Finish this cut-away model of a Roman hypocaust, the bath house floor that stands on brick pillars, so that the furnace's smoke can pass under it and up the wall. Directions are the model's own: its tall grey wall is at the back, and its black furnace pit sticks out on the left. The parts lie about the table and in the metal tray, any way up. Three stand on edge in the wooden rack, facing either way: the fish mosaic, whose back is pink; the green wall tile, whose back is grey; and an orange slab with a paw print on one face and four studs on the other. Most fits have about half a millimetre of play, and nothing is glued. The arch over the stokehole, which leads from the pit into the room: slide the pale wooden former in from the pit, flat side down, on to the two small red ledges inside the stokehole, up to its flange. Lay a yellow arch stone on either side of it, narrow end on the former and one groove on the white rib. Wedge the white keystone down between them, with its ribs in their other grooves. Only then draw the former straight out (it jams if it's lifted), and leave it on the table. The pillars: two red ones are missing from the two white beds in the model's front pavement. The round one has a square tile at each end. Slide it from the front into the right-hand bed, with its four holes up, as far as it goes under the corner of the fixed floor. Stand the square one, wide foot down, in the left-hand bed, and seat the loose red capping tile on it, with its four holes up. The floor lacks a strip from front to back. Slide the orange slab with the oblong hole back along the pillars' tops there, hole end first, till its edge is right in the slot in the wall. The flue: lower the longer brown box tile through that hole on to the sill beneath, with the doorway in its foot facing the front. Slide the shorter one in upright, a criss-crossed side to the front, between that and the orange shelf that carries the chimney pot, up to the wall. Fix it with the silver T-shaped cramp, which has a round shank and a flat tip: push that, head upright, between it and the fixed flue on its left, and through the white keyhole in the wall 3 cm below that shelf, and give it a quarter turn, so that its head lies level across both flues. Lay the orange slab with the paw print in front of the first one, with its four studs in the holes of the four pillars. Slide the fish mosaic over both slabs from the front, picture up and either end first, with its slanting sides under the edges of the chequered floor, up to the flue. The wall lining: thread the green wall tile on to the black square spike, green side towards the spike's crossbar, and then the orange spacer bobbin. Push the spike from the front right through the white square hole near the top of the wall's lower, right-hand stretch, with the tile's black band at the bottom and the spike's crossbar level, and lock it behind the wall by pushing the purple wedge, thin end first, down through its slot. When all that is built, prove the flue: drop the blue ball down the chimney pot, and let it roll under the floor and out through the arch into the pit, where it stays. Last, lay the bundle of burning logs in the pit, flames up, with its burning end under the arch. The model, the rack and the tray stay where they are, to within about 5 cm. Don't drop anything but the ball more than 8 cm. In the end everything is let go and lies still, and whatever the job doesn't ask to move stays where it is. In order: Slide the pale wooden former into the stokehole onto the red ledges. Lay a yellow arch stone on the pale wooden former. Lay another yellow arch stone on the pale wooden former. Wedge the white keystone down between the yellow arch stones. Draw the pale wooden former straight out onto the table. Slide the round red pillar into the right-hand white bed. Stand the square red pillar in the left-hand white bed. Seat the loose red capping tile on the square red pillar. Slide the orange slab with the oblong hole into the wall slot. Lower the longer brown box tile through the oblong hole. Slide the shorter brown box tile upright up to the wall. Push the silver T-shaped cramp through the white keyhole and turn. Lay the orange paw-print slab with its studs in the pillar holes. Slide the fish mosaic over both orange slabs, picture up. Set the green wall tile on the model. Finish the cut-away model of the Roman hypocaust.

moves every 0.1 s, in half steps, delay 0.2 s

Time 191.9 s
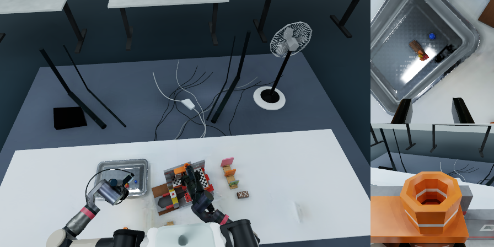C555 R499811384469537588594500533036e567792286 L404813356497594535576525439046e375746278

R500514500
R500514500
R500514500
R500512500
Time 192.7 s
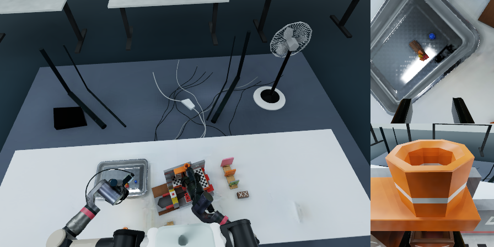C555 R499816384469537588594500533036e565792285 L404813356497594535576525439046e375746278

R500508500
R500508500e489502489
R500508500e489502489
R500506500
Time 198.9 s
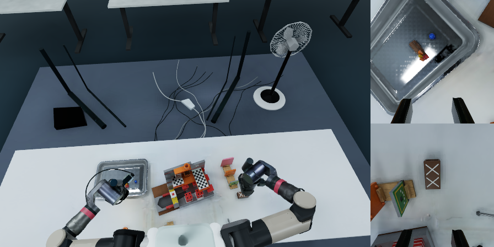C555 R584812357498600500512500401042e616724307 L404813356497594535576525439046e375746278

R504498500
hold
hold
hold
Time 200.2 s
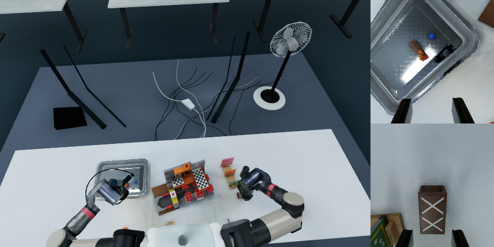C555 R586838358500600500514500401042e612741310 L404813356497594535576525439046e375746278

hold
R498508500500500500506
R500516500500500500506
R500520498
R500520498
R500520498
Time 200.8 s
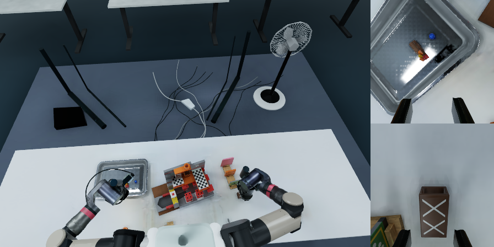C555 R586841358500600500514500401047e611742310 L404813356497594535576525439046e375746278

R500520498
R500520498
R498520498
R500520498
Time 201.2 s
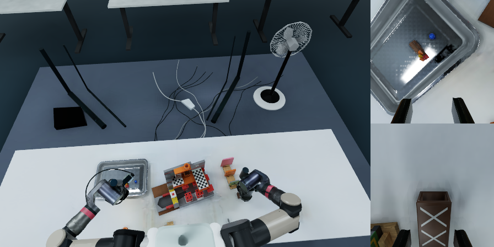C555 R586845358500600500514500401047e610745310 L404813356497594535576525439046e375746278

R500520498
R500520498
R498520498
R500512498
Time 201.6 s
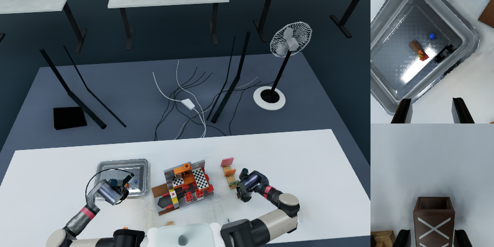C555 R586848358500600500514500401047e609748311 L404813356497594535576525439046e375746278

R500504498500502500460
R500502498500502500460
R500500498500500500465
R500500500500500500465
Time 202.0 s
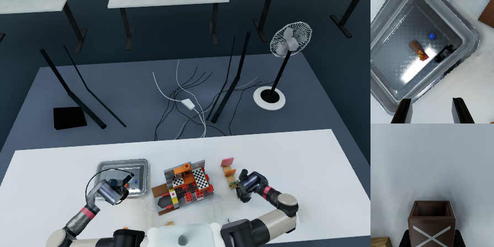C555 R586850358500600500513500401036e608749311 L404813356497594535576525439046e375746278

R500500500500500500465
R500492500
R500484500
R502480500
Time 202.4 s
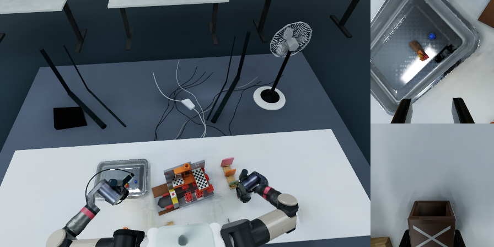C555 R586850358500600500513500401036e609748311 L404813356497594535576525439046e375746278

R502478500
R500478500
R500478500
R502480502
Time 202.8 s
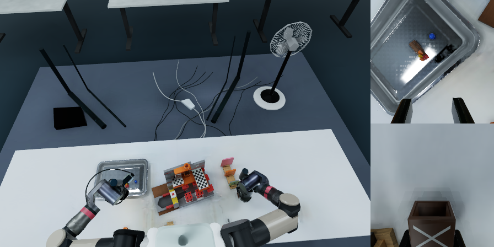C555 R586846358500600500513500401036e610746310 L404813356497594535576525439046e375746278

R502482502
R500490502
R500496502
hold
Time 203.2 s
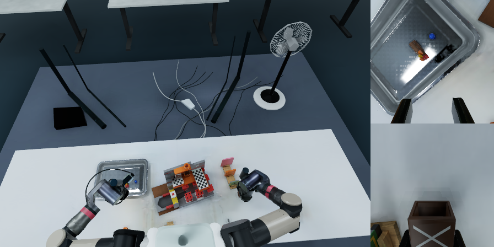C555 R586843358500600500513500401036e611744310 L404813356497594535576525439046e375746278

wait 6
R498498500500496498490e500500502
R496492496501486492490e500498504
R491486491501472486490e500494504
R487480491501460482490e500492506
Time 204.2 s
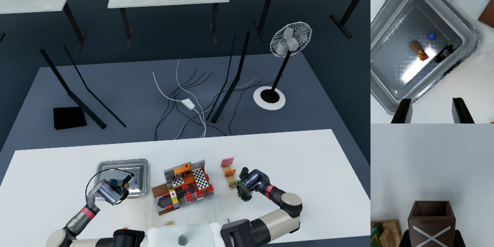C555 R586842358503600501517500401036e611743310 L404813356497594535576525439046e375746278

R484472495506450476490e499492508
R484462503510444473490e499488508
R477452508514442471490e499488508
R473440518520442469490e499486508
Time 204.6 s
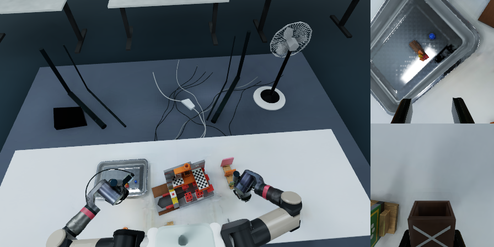C555 R583836357518598508549498413036e611741312 L404813356497594535576525439046e375746278

R466432522524446472490e499486508
R462426523528450476490e500486506
R460424523529456480490e500488504
R461428519527462482490e500490506
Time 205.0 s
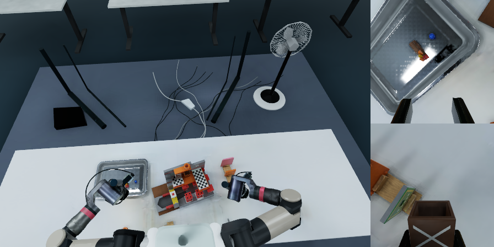C555 R577822362530589534578498437036e610739313 L404813356497594535576525439046e375746278

R463436515525470486490e498492506
R469448510519478491490e500492504
R482468505512488497490e500494502
R494488502504496498490e500498500
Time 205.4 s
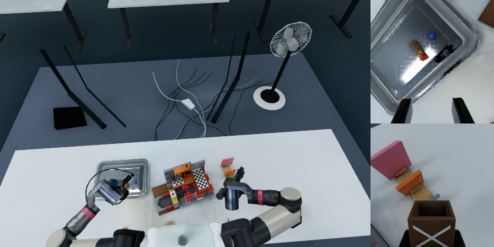C555 R570809365528578555590499455036e610737314 L404813356497594535576525439046e375746278

hold
hold
hold
hold
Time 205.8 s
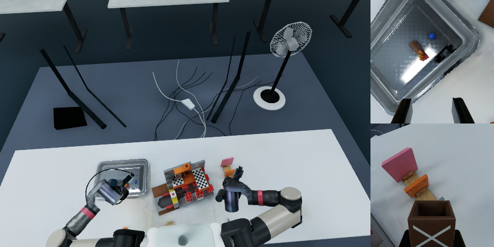C555 R569808365528577557590499457036e610737314 L404813356497594535576525439046e375746278

R498500502502498500490e500502500
R493502508504498500490e498506502
R487508513506496500490e494514504
R482508523512492499490e492522503
R476508528516490499490e490528505
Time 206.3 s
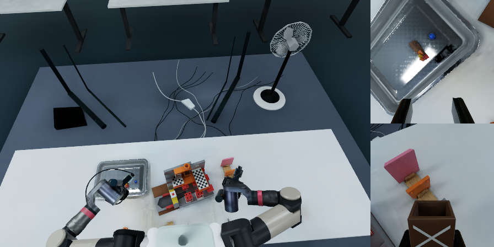C555 R568808367527575560591500458036e610739315 L404813356497594535576525439046e375746278

R470512528516488499490e488532505
R462512531518486499490e483536507
R456512531522482498490e479540507
R448512528524480498490e478544504
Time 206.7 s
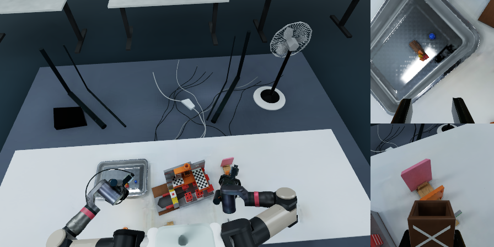C555 R562809374523566571594504466036e607745316 L404813356497594535576525439046e375746278

R442510524524480498490e476546504
R434506519526478498490e472548504
R427502513528476496490e470546502
R421500507528474496490e468546502
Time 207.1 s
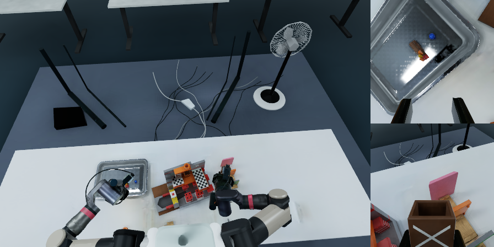C555 R550810380512550586598507482036e602753317 L404813356497594535576525439046e375746278

R414496498528472498490e468544500
R412492490528472498490e466542498
R411490482528472498490e466542498
R411486476526474498490e466538496
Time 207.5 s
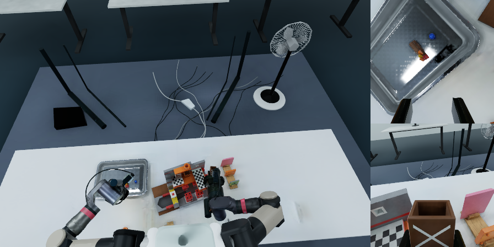C555 R533808381496530595600507503036e595762317 L404813356497594535576525439046e375746278

R416486470524474500490e466536496
R420484466524476500490e470530494
R430486465522478500490e472528494
R438486466518480501490e476522494
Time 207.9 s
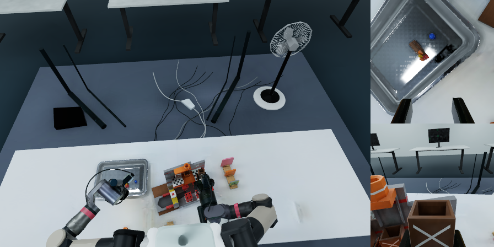C555 R516804375478511597598503522036e589769317 L404813356497594535576525439046e375746278

R450488468514484501490e480518497
R464492475510490501490e484514497
R479496484506494500490e490508497
R492498493e496504498
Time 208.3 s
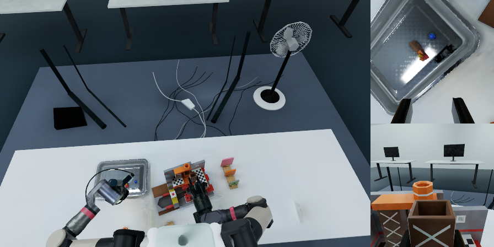C555 R505801370467500595595501533036e585773316 L404813356497594535576525439046e375746278

hold
hold
hold
hold
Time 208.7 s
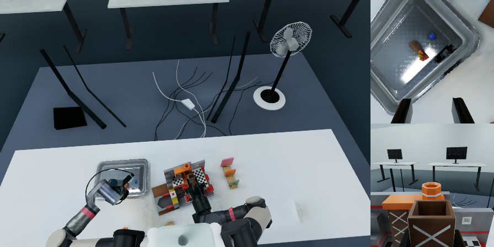C555 R505801369467499594594501533036e583774316 L404813356497594535576525439046e375746278

R495514508e492504501
R488542527e476512506
R483560543e461516509
R485548537e465512510
R493520518e484506505
R496504504
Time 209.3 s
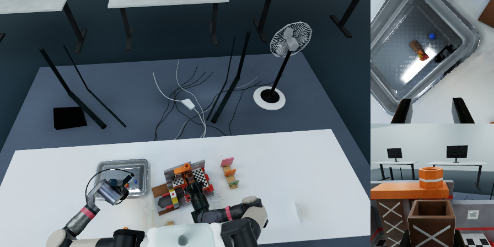C555 R502811375467499594594501533036e579776317 L404813356497594535576525439046e375746278

hold
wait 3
R498502504490500495490
R497504508481500491490
R497496514486500495490
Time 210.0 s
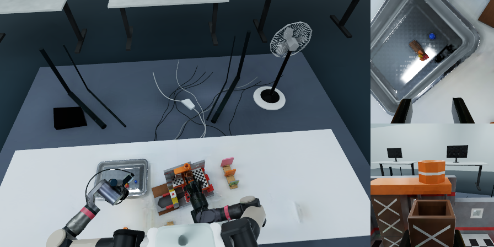C555 R502812376466503594594500534036e578776318 L404813356497594535576525439046e375746278

R495494516494500500490
R497494510
R500490504
R500494504506500500490
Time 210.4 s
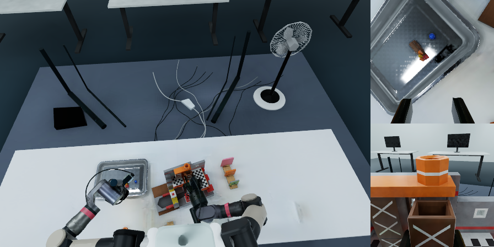C555 R501811378467510594594500533036e579774319 L404813356497594535576525439046e375746278

R499498508512500505490
R497498508512500505490
R497498508510500503490
R497498508508500503490
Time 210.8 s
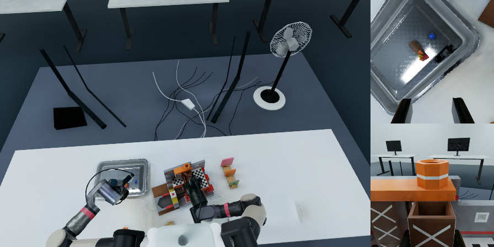C555 R501811379466505594594500534036e578775319 L404813356497594535576525439046e375746278

R497498508506500502490
R497498510
R497498510
R497498508
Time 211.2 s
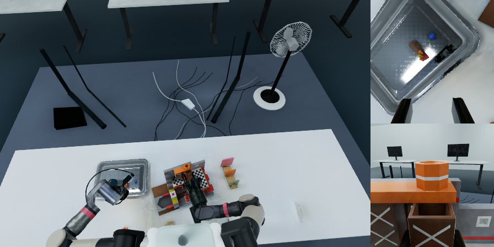C555 R500811381466500594594500534036e576776319 L404813356497594535576525439046e375746278

R497498508
R495498508
R495498508
R498498506
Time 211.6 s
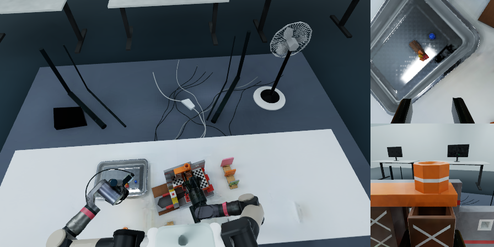C555 R500811382466500594594500534036e576776320 L404813356497594535576525439046e375746278

R500498506
R498498506
R497498508
R498498506
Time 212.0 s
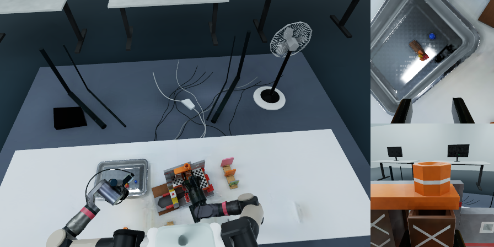C555 R499811383466500594594500534036e575775320 L404813356497594535576525439046e375746278

R500498506
R498498506
R498498506
R498498506
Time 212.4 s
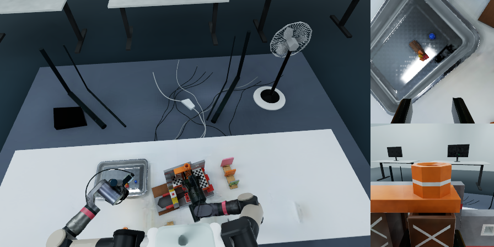C555 R499811384466500594594500534036e575775320 L404813356497594535576525439046e375746278

R498498506
R498498506
R498498504
R498498504
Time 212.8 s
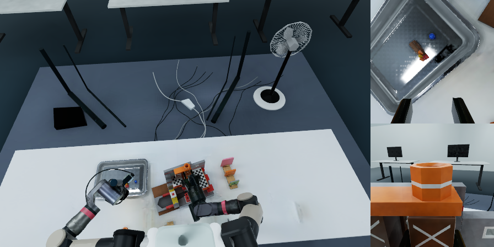C555 R499811385466500594594500534036e574775321 L404813356497594535576525439046e375746278

R498498506
R498498506
hold
hold
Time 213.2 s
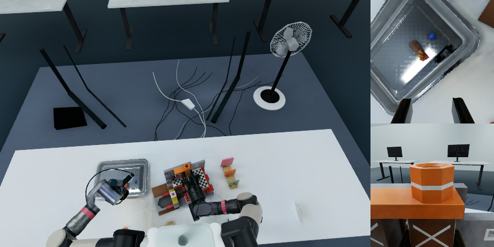C555 R498811386466500594594500534036e574775321 L404813356497594535576525439046e375746278

hold
hold
hold
R500498502
R500498502
R498498504
R498498504
R500500500
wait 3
R500500500500500500514
R500500500500500500512
R500500500500500500511
hold
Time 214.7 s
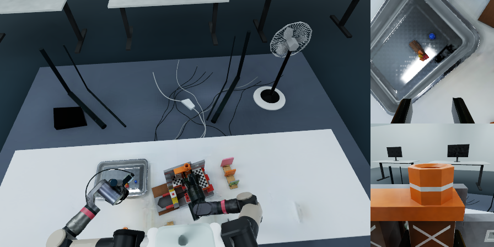C555 R498811386466500594594500534046e574775321 L404813356497594535576525439046e375746278

hold
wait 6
R500500496
R503500492
R505500490
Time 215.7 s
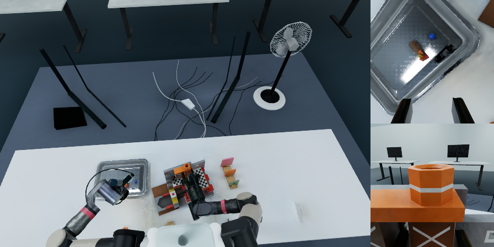C555 R498811386466500594594501534047e574775321 L404813356497594535576525439046e375746278

R509500491
R509500489
R509500487
R507500492
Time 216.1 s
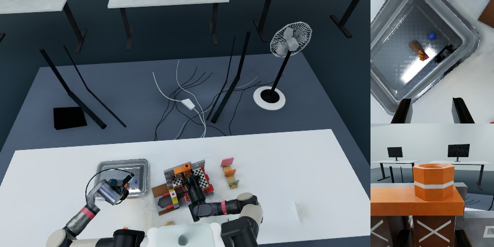C555 R499811383466500594594501534047e575775320 L404813356497594535576525439046e375746278

R507500492
R507500492
R507500490
R506500494
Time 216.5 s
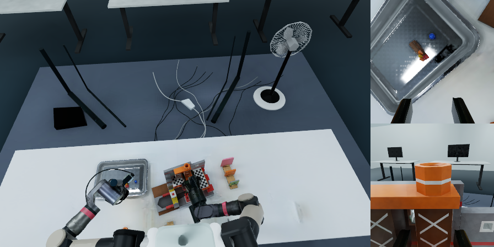C555 R499811381466500594594501534047e575776320 L404813356497594535576525439046e375746278

R506500494
R506500494
R504500494
R504500494
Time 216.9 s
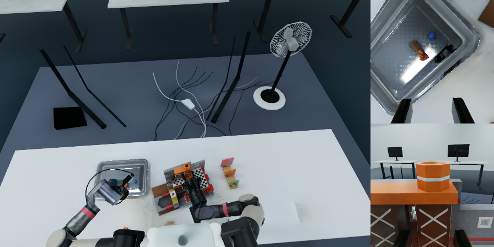C555 R500811380466500594594501534047e576776319 L404813356497594535576525439046e375746278

R504500494
R506500496
R506498496
R506498496
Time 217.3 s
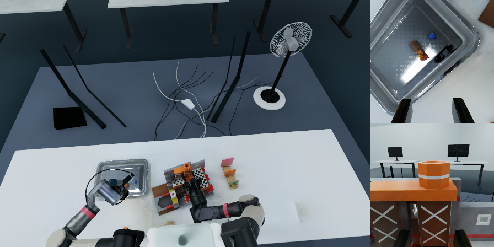C555 R500811379466500594594501534047e577776319 L404813356497594535576525439046e375746278

R504500496
R504500496
R504500494
R506500494
